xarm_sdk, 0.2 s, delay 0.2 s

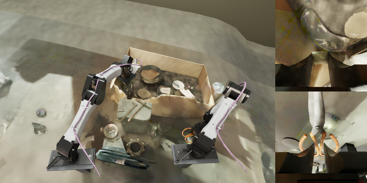R 167 -401 52, 4 7 -100, -95 -32 -6, 22. L 529 41 191, 38 -22 -90, -72 -68 -14, 35. Camera -197 -6 1133, 56 -3 -83, -5 -100 0
right.set_servo_cartesian([167.2, -401.4, 52.2, -176.5, 3.0, -71.1])
right.set_gripper_position(215)
left.set_servo_cartesian([528.8, 41.1, 191.2, -171.0, -24.9, -50.6])
left.set_gripper_position(345)

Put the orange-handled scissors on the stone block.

right.set_servo_cartesian([169.7, -402.6, 56.1, -176.2, 2.2, -70.6])
right.set_gripper_position(0)
left.set_servo_cartesian([530.8, 31.5, 114.1, -170.3, -25.0, -49.7])
left.set_gripper_position(0)
